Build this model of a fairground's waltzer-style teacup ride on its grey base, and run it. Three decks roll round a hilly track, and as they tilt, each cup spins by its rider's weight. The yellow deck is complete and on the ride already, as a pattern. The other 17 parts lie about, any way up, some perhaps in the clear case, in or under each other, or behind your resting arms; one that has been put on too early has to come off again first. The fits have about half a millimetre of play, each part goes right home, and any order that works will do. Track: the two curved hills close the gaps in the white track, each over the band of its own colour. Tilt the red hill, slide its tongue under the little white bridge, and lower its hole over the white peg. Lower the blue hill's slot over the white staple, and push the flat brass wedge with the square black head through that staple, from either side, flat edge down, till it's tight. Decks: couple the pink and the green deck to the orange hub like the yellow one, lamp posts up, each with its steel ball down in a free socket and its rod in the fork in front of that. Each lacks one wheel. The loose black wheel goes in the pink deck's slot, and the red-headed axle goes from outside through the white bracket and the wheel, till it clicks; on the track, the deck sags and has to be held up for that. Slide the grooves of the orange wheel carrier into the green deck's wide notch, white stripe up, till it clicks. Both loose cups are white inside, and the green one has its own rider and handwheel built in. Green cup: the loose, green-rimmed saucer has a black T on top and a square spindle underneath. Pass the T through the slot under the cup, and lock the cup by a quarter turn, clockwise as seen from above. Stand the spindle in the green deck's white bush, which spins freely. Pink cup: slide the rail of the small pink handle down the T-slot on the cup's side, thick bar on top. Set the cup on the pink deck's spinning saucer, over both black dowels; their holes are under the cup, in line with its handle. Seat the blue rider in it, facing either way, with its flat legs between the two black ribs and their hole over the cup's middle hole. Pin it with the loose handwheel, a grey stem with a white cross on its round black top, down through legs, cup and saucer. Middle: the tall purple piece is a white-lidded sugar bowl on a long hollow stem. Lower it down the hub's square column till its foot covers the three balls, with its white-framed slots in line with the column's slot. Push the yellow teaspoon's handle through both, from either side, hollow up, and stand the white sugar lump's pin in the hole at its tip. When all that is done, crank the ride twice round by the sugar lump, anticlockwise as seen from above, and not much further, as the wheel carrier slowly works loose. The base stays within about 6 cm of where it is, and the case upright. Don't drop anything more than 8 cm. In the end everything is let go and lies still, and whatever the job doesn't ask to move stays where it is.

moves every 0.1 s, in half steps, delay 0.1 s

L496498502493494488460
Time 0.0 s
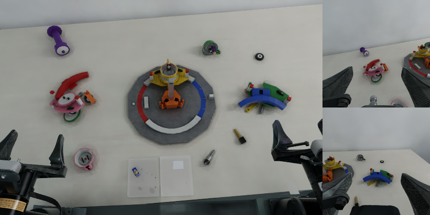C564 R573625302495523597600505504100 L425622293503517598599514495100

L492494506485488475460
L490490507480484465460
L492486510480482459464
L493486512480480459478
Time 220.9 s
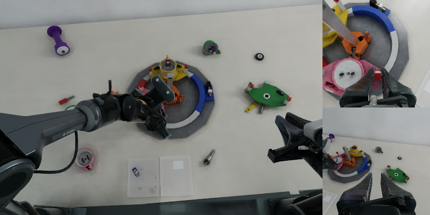C564 R561616302471543586595503530019 L495658320540586531558502418017

hold
hold
hold
R493492520492496494518 L494490496
R484486539483492485518 L488482495
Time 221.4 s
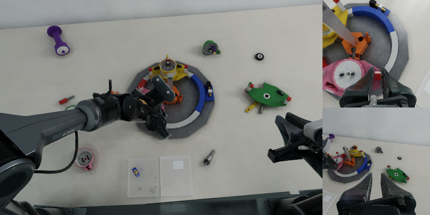C564 R561616302471543585595503530023 L495658320540586530557502418017

R481484565479490483509 L484470493
R482486579479488483500 L480458491502498498500
R484490581481488485500 L478458491
R490496584485488489500 L466452490504492496500
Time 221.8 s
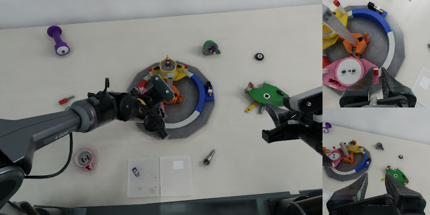C564 R558615311472556578593498536036 L494653319541586530556502417017

R496502588484490493500 L456444490504490494500
R500508590486490493500 L450438490506488492500
R499506564490494498500 L462456494504490494500
R505512560492496498500 L460456492506488494500
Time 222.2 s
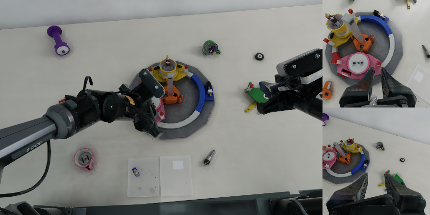C564 R557616325471565570591496542036 L489644317542584534560503420017

R511520569492496498500 L453450488508486492500
R516522581492496498500 L443440485510484491500
R511516561494496500500 L456456490508488492500
R515518559496498502500 L455460486508486492500
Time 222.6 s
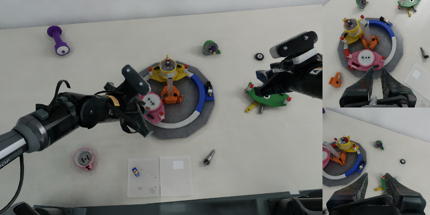C564 R558620335470570565589497545036 L483636316543580541565504424017

R521526565496498502500 L447456481508484492500
R524534575494498502500 L437448479510480491500
R519524555 L453464486508486494500
R523526555 L451468482508486492500
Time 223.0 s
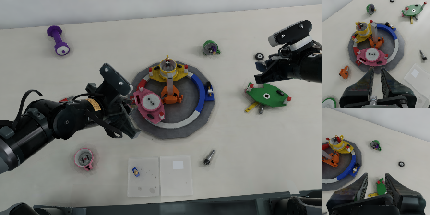C564 R561625345469572562589498546036 L476628313543576549571505430017

R527532559498500502500 L445464475510484493500
R535542570496500502500 L435458469512480491500
R525530551 L451470478510484493500
R528532547 L449476475510482493500
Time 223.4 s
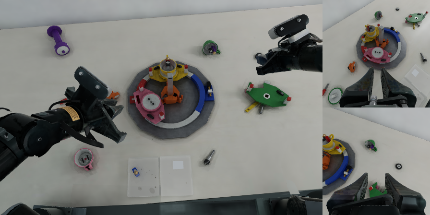C564 R565630354468573560588499547036 L468621310542571557577506436017

R532540550 L443476471512480491500
R539550558498500502500 L434472465515478489500
R530536544 L451482476510484493500
R532538540 L455486474510484493500
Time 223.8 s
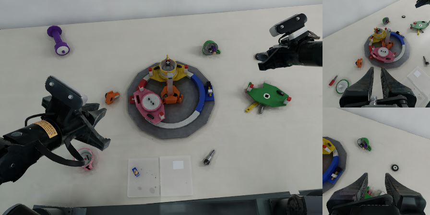C564 R570638362468574559588500548036 L460617305540564566583506444017

R536544542 L449488469512482493500
R544556548 L440486465514478491500
R532540536 L455492476510484493500
R534540534500504502500 L459496476510484493500
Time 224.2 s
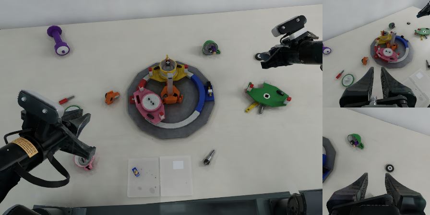C564 R575646368468574558588501548036 L452613301536557574588506453017

R534542534 L459498474510484493500
R536546534 L459502474510482491500
R533542528 L463502478510484493500
R525528519 L475502485508488494500
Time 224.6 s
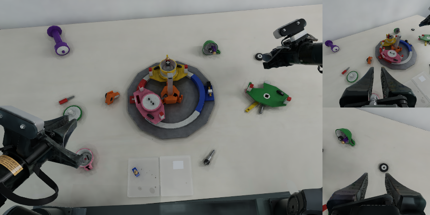C564 R580653372468575558588501547036 L446612297532550580592504460017

R515520519 L475504487508488496500
R509518518 L475504487508488496500
R505518516 L475506487508488494500
R505516514 L477506487506490494500
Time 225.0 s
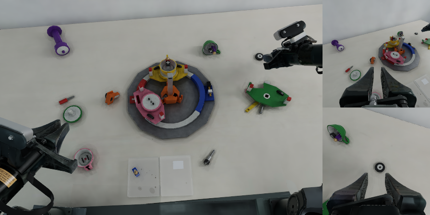C564 R582657375468575558588501547036 L443612294529546584594503466017

R503514514 L479506489506490496500
R503512514 L481506489506490496500
R503514514 L481506489506492496500
R503512512 L482506491506492496500
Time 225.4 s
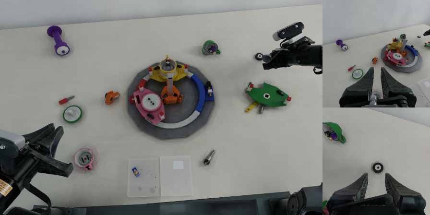C564 R583659377469575559589500547036 L440612293526542587596502471017

R502508510 L486506495504494498500
R502504506 L492506498
R502502506 L496504498
R502500504 L498504498
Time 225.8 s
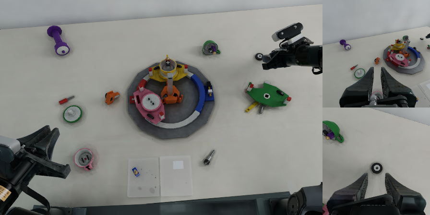C564 R583661377469575559589500546036 L438612292523540589596502474017

R502500504 L500504500
L500504500
hold
hold
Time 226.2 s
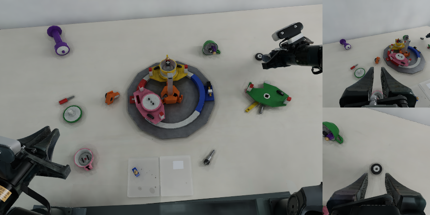C564 R583661378469574559589501546036 L438613292523541588597502474017

hold
hold
hold
hold
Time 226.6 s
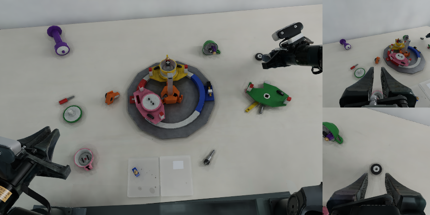C564 R583661378469574559589501546036 L438613292523540589597502474017

hold
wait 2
R491512512
R485522519
R485524521
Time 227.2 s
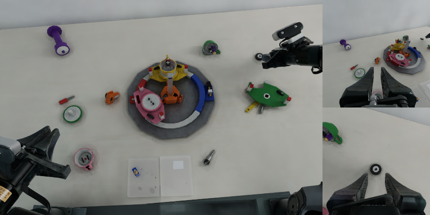C564 R583662379468574559589501546036 L438613292523540589597502474017

R485522519
R489518519
R493514516
R495512514
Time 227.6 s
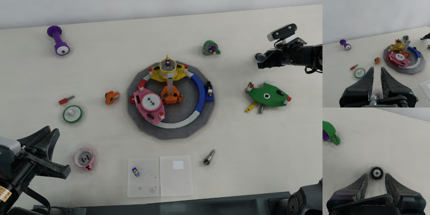C564 R581665381467574559589503546036 L438613292523540589597502474017

R495512514
R493512516
R493512514
R493510512
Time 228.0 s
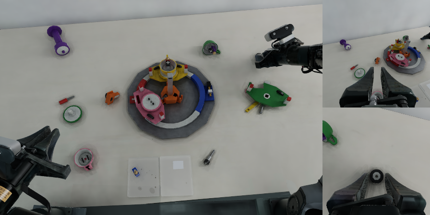C564 R580667383467574559589503546036 L438613292523540589597502474017

R495510512
R498506508
R500502506
R500500504
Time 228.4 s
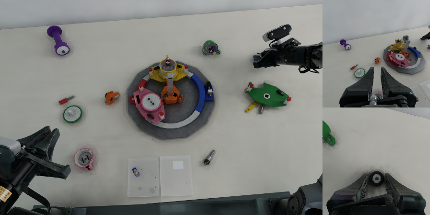C564 R579669384467574559589503546036 L438613292523540589597502474017

R500500504
hold
hold
hold
R498500502500500498465
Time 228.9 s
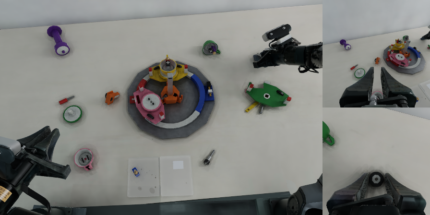C564 R579669385468574559589502546036 L438613292523540589597502474017

R500500500500498500465
R500500500500498500473
R500500500500498500473
R500500498500500500473
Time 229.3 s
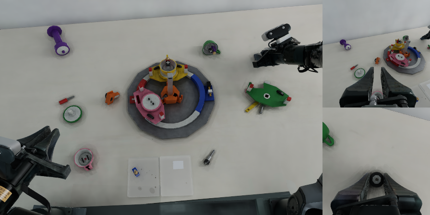C564 R579669385469574559589501546029 L438613292523540589597502474017

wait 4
R500488498498498502490 L502510502489496489511
R498476498 L506518504477490481511
R494454500 L508526504467486472506
R494434500 L510526502464484468500
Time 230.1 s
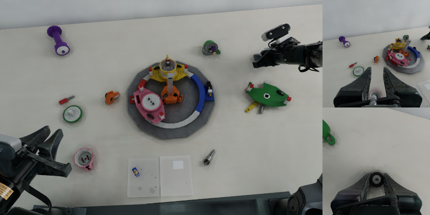C564 R579668384468575558588502547029 L438615292523544587597496476027

R478418499502492494490 L510524502467484470500
R462414494503486486490 L512520503469484472500
R454426492503482484490 L510516500473488477500
R444430489503480478490 L512516501473486477500
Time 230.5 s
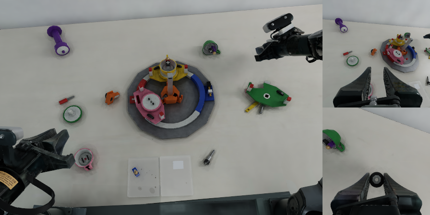C564 R576658384469576557586498550029 L440618293523555580597478487027

R443432487505478474490 L512518501471486475500
R454444490505484478490 L510514500475486479500
R450448492511482477490 L512514501475486477500
R442448491515480473490 L514516501471484475500
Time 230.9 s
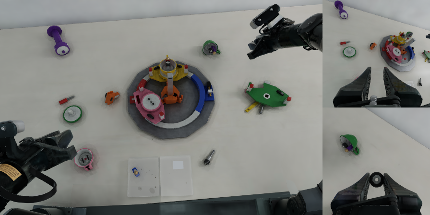C564 R567649382472579554578487561029 L441621293524562575594466498027

R430452491519474471490 L518518501467482470500
R424458490521472471490 L518518501466480468500
R422466488523472473490 L520518501464478468500
R421470486525472475490 L520516499464478468500
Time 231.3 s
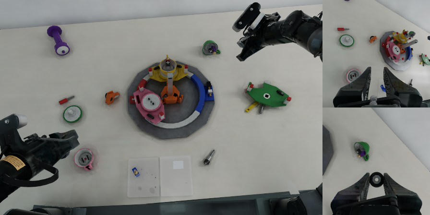C564 R556643379475579556564470571029 L443624294526570566588454514027

R421470486527470477490 L520516499465478470500
R419470484529468479490 L520514499465478470500
R446474491521478485490 L516508501475486479500
R446472489523478485490 L516506501475484479500
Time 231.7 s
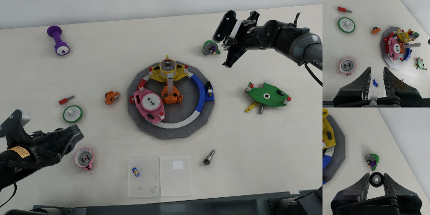C564 R542641376473575560546455576029 L445627294530577557577445533027

R439470485525476485490 L518508501473484477500
R453474488521482489490 L516506501479486481500
R443472483523478489490 L518506501477486479500
R435470479525476489490 L518506501473484477500
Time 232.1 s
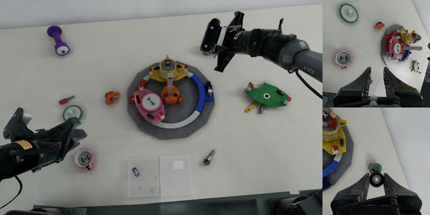C564 R533639373471572563532445577029 L447628294533580551568443546027

R449472483520480491490 L516504501477486481500
R443470479522478491490 L518504501477484479500
R437468473524476491490 L520504503475482477500
R447470477522480495490 L518502503477486481500
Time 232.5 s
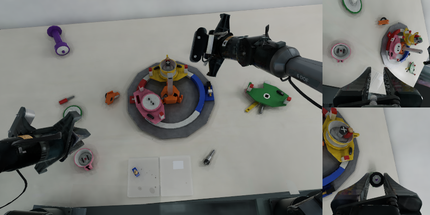C564 R524637369467568566518436575029 L448630295537581545557442558027

R439468473522478495490 L518502503475486479500
R436466467524474495490 L520502503473484477500
R445468471522478495490 L518502503477486481500
R442468467522476495490 L520500503477484479500
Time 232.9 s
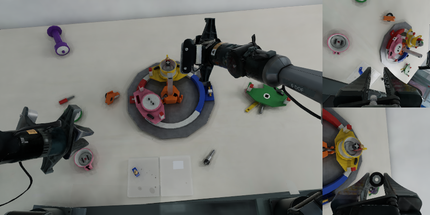C564 R514634364460563567505429570029 L450631296542583538546445570027

R438466461524474497490 L520500505475484479500
R446468465522478497490 L518500505477486479500
R442466459524476497490 L518498505477486479500
R438466453526474497490 L520498507475484477500
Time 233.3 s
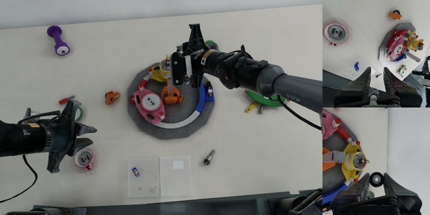C564 R505632358453558567493422562029 L452631297546582533534449579027

R446468457522478501490 L520498507477486479500
R444470453522476501490 L520498507475484479500
R442470449522474501490 L520498509473482477500
R448474453522476501490 L518496507477484479500
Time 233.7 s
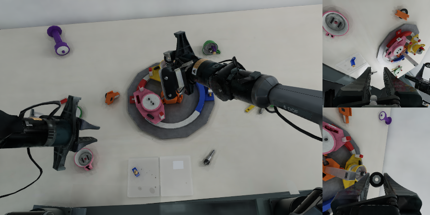C564 R497629350445553565482417552029 L454633299551581528521457588027

R445480447522474505490 L518494509477486479500
R443486443522474505490 L518494509475484477500
R447488445520474505490 L518494509477486479500
R447498441518474505490 L517494511477486479500
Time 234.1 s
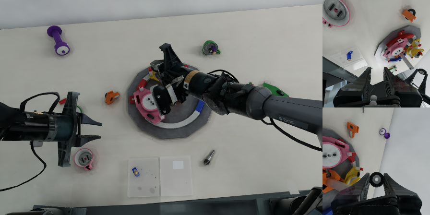C564 R488629342436547561474412540029 L455633301556579524508466594027

R449508437518472507490 L517494511477486477500
R449518435516472507490 L517494513477484477500
R451526431514472507490 L517492513477484477500
R454530428514472509490 L515492513477484477500
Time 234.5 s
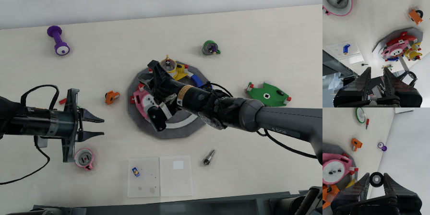C564 R480631332427540555471409529029 L456633303561576521496476597027

R456530426514472509490 L515492513477484477500
R460526426512472509490 L515492519473482475500
R467522430510474508490 L517490521471482473500
R477512449506482508490 L515490517477486477500
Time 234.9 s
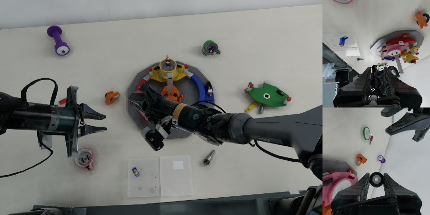C564 R474636321418535545470407519029 L457633306567572519484488598027

R486504469504490506490 L513490517477484475500
R493498486502494506490 L513490523473482473500
R496496492 L513488529470478468500
R496498494 L512488531470478466500
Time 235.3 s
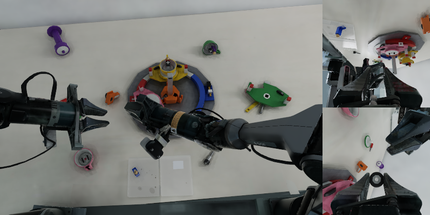C564 R472637316415533541471406515029 L458634310572567518473503596027

R496500494 L511488521477484475500
R498500494 L515492513485492481500
R498500496 L520496509491496486500
L522498507493498488500
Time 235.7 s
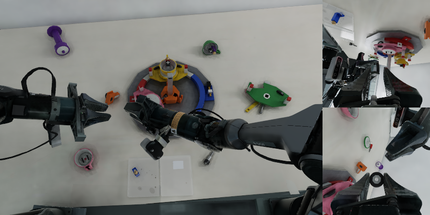C564 R472637316414532541472405514029 L459634313577561519465516592027

L524500507493498490500
L524502505493498490500
L524504507493498490500
L518502505494500492500
